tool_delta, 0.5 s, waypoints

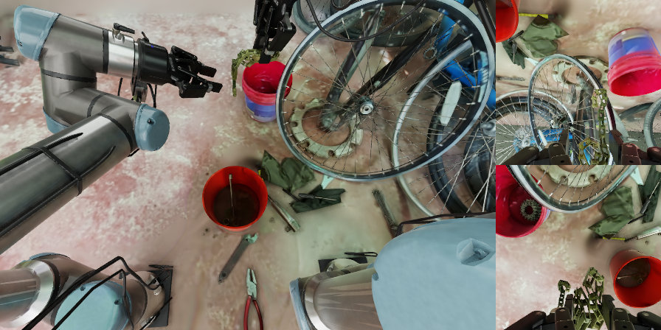R 40 303 428, -22 97 -8, 32 0 -95, 35. L -70 364 409, 82 50 28, -32 -1 95, 48. Camera 743, 3 89 45, 100 -3 0

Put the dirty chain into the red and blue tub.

R500500500500500500465 L499525560500500500499
